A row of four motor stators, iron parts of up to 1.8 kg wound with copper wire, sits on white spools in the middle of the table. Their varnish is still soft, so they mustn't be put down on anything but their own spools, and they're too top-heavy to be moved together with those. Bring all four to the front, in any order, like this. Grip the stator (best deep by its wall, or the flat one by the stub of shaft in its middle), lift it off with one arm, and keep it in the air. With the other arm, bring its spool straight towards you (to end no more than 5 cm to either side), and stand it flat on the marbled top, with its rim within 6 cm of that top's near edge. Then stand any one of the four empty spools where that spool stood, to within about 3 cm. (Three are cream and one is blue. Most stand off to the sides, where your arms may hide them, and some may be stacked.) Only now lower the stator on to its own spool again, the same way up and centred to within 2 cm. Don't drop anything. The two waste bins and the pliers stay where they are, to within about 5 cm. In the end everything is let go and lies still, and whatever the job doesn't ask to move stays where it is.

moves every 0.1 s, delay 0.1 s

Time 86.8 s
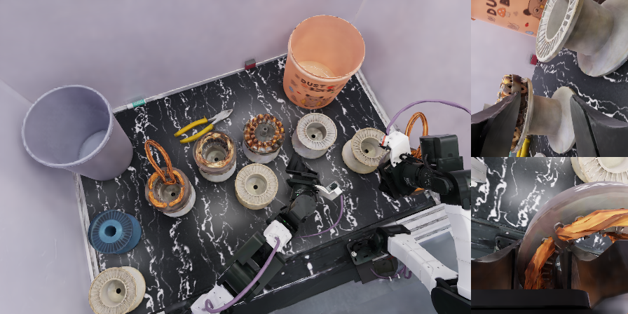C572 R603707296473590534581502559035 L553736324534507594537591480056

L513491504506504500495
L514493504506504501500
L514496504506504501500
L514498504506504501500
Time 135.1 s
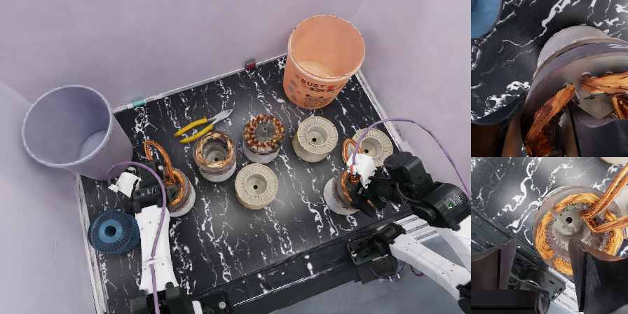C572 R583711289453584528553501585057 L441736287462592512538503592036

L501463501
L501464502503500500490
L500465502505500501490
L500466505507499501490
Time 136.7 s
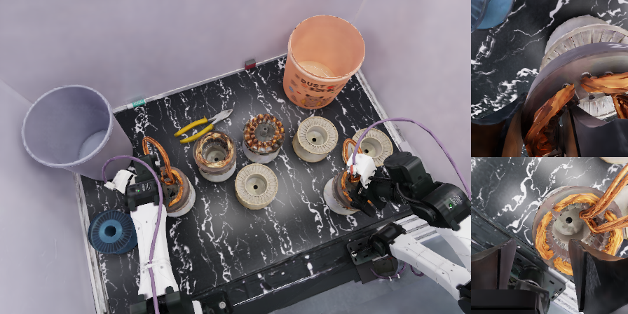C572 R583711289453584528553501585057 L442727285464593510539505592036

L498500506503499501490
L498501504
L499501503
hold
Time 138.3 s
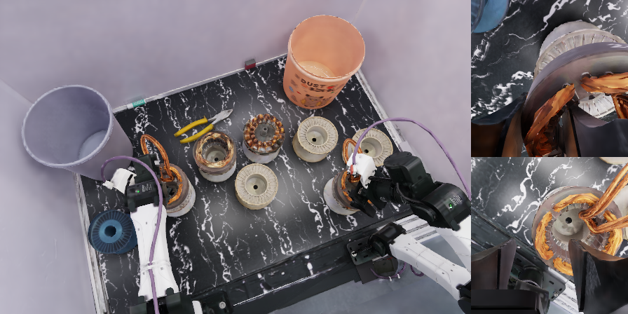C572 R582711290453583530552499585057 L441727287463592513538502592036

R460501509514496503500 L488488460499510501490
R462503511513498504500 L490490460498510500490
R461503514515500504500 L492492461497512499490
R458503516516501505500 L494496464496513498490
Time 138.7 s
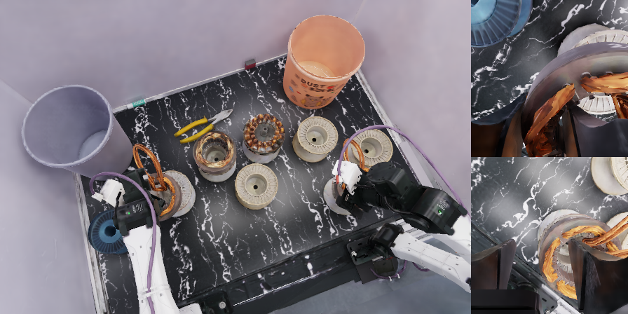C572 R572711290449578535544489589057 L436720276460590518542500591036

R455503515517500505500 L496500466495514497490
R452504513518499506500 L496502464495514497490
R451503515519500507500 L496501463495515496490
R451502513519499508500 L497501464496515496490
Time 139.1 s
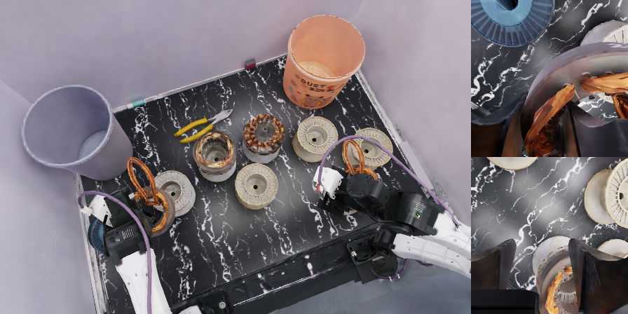C572 R558713292444571543538476589057 L432716265459589521548501588036

R450502512519499508500 L498501464496515495490
R449502510519498508500 L499502466496516495490
R450501509519497508500 L501505469496517494490
R450501507520496508500 L501506469496518493490
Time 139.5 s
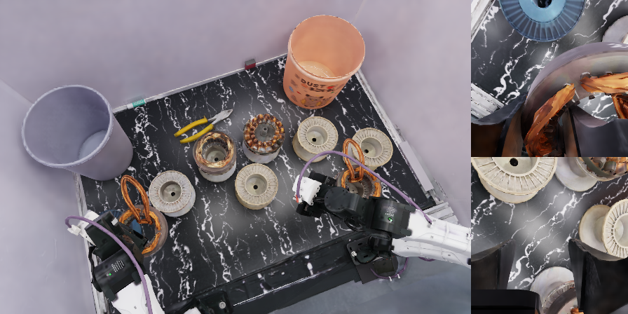C572 R544716293439562550535464587057 L428710253458587524554503584036

R450501506521496508500 L501506468496519492490
R454499505520496508500 L502508473497518491490
R454499504520495508500 L503507473498519491490
R453498503520494508500 L504507475499520491490
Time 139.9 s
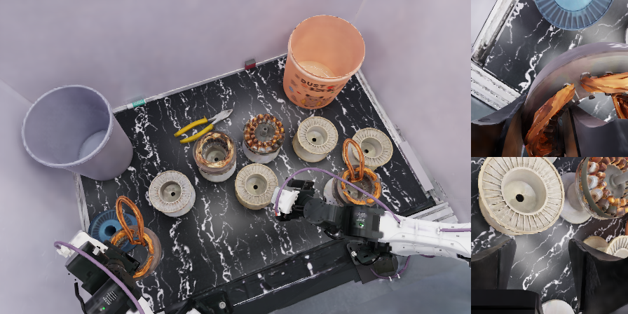C572 R529720294433550555530450581057 L424707238457587524560507580036

R458497502518494507500 L505507481500520490490
R456499499518493507500 L506508487501519490490
R456499498519493507500 L507508494502519489490
R459498497518493507500 L507508501504518489490
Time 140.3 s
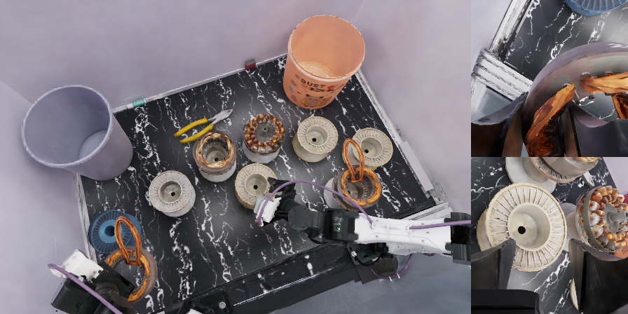C572 R517722295428540556526441576057 L423706229458588524564510576036

R458500496518492506500 L507507508504515489490
R457498495519492507500 L507507513505513489490
R456495495518492508500 L508507517506512489490
R453495493519491508495 L508507518506510489490
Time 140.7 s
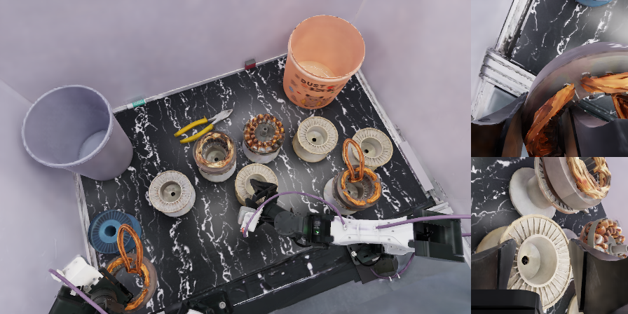C572 R506728294423532555519429568057 L423706227460588525568510572036

R450490493519489509495 L508507517506509489490
R451488492518489510500 L507507516506508489490
R450490490518487509500 L507507515505507489490
R449491487518486509500 L506507514505506490490
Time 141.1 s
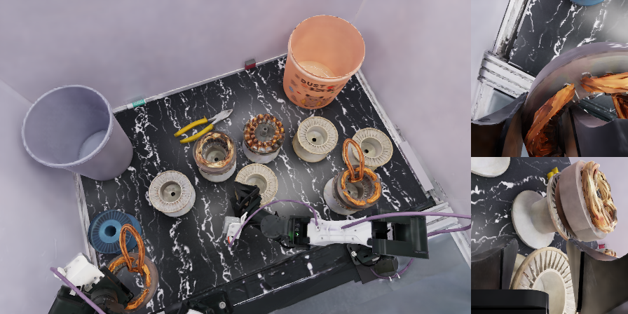C572 R494732294418523553515420558053 L424706228463589528571508570036

R452490486517486509500 L505506511505504492490
R456491486516486508500 L506504508504503494490
R463491486514487507500 L506501506504502496490
R467489487512488507500 L505501504502501497490
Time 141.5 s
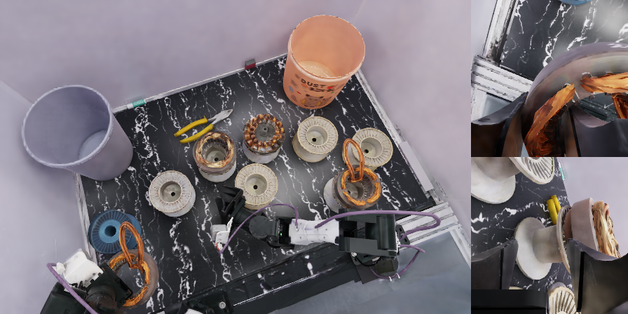C572 R483736294413514547511412547053 L424707230469590531574502568036

R472489488510489507500 L504501502
R476491489509491506500 L503501500
R483491491506493506500 L502501500
R485491492505494505500
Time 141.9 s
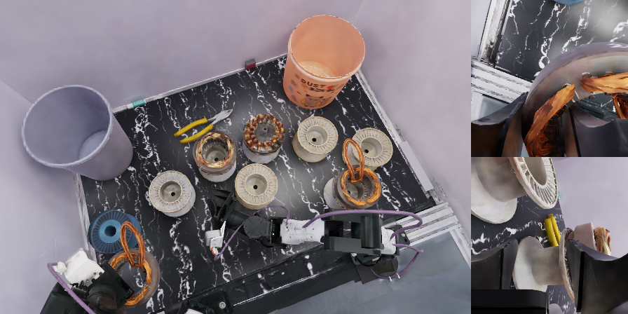C572 R477737292409509541509409541053 L425708231471590532574500567036

R486491493505494505500
R485492493505494505500
R484494493505494504500
R485497492504494503500
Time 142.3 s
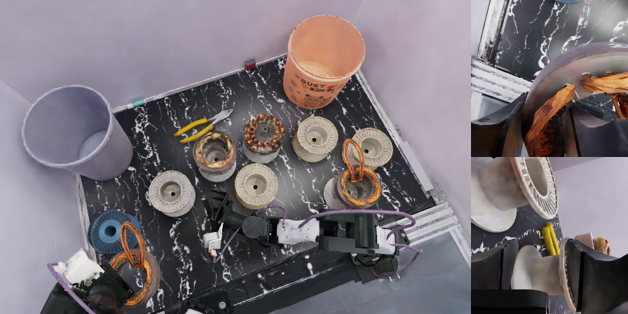C572 R474737291408507537508408537053 L425708231471590532574500567036

R487495493503495504500
R490492494502496504500
R493491494502497504500
R494491495501498504500
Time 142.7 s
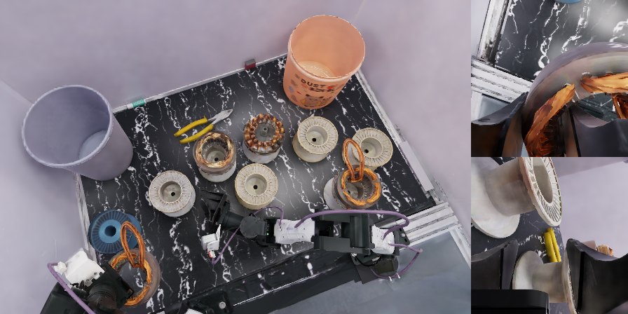C572 R472738291407507536507407536053 L425708231471590532574500567036

R494491495501498504500
R494491495501498504500
R495492496501498504500
R497496497
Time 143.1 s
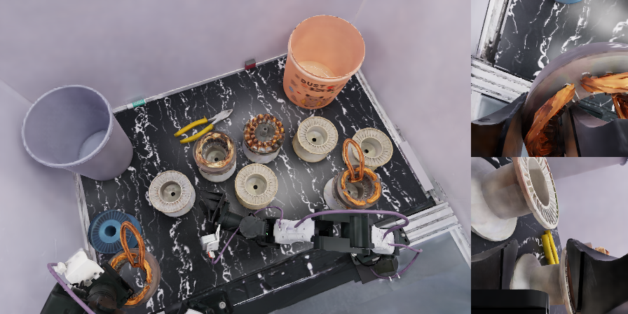C572 R471736290406504535509407535053 L425708231471590532574500568036

R499499498
hold
hold
hold
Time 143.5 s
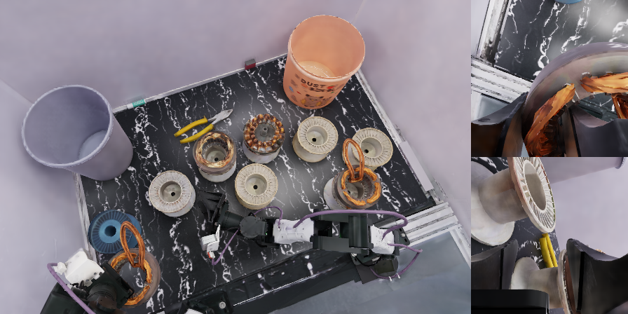C572 R471735290406502534510407535053 L425708231471590532574500568036

R499502501502500498500
R498503501505500498500
R496506502509500496500
R494508502513500494500
R493510503518500493500
R491509504522500492500
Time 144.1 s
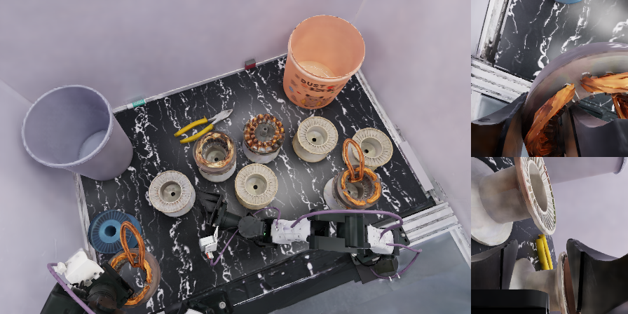C572 R469737291406503534506404525053 L425708231471590532574500568036

R488508505522500492500
R486507506522500492500
R483503507516500494500
R480502507512500496500
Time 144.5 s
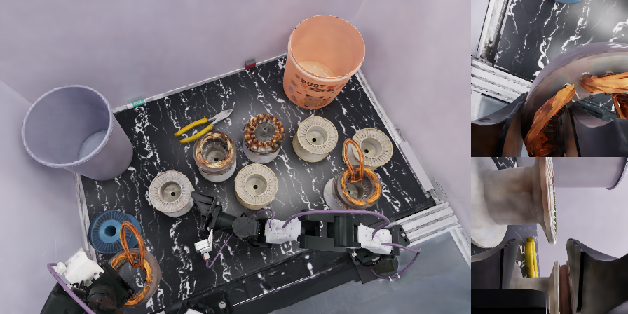C572 R465740291406502534500400506053 L425708231471590532574500568036

R482502508507500497500
R486506509503501496500
R494510508501501494490
R498511506500501494490
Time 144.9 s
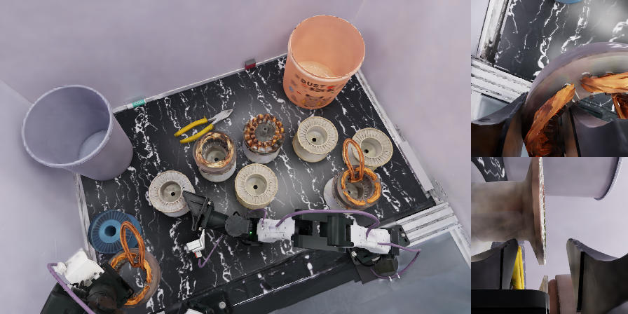C572 R459738293406498534502400500050 L425708231471590532574500568036

R500511504500501495492
R500510504500501495500
R500509504500501496500
R501509504500501496500
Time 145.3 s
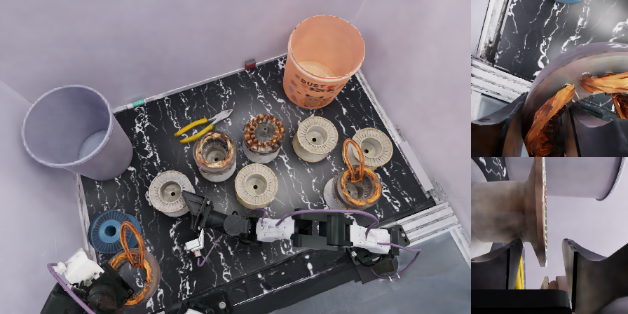C572 R459738293406500534500400500043 L425708231471590532574500568036

R501508504500501496460
R501506503499501497460
R501504502499500498471
R501505501499500499486
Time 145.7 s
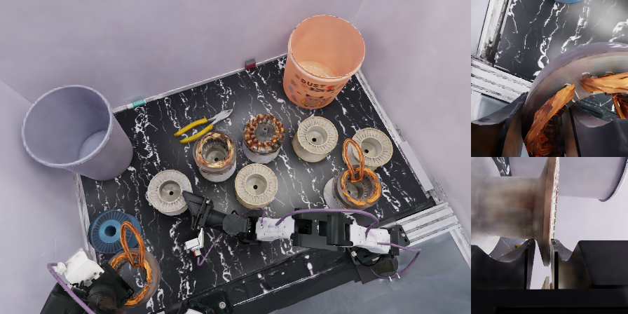C572 R459739294406502534498400499015 L425708231471590532574500568036

R501504501499500499486
R501504501499500499486
R501495501
R501486500
R501478501
R501470501
R501470500
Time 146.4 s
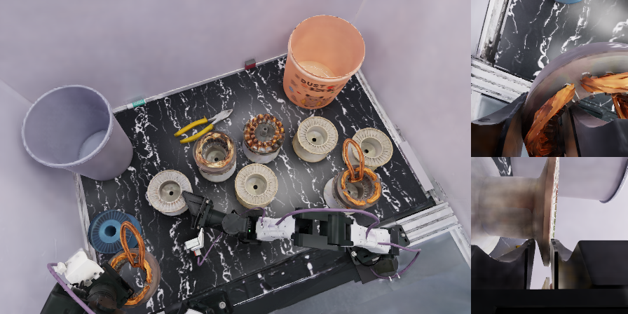C572 R459739294406506533494400500015 L425708231471590532574500568036

R502470499
R502470499500500505490
R502470499500500506490
R502470499500500506490
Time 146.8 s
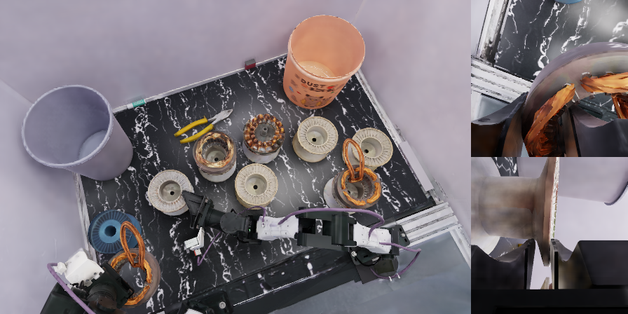C572 R459740294406508533491400500015 L425708231471590532574500568036

R501470499500500506490
R501470499500500506490
R501471499500500507490
R500474499501500507490
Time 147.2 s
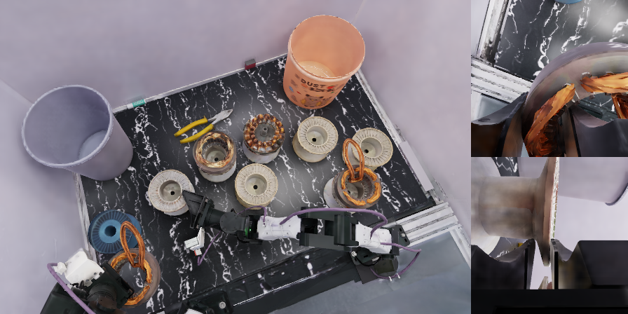C572 R459737294406509533491400501015 L425708231471590532574500568036

R500482499501500506490
R500491499501500504490
R500497499500500503490
hold
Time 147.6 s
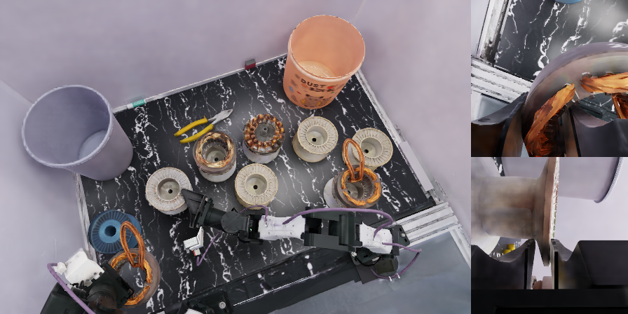C572 R459732294406505533495400500015 L425708231471590532574500568036

hold
hold
R500504500
R500505500
